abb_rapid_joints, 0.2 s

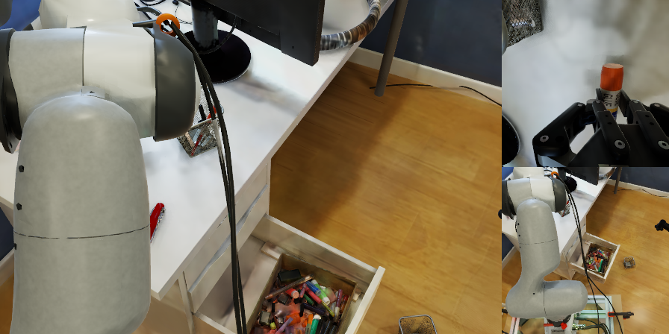R joints 6 47 13 -90 -14 141 -9, 693 211 46, 9 4 -100, -57 82 -2, 27. Camera -94 -152 900, 62 6 -78, 10 -99 0
MoveAbsJ [5.5,46.7,13.2,-89.9,-14.2,141.4,-9.1], vmax, fine, tool0;
g_MoveTo 26.5;

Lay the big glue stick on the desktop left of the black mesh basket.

MoveAbsJ [6.7,51.1,11.8,-83.6,-15.4,138.7,-10.1], vmax, fine, tool0;
g_MoveTo 0.0;
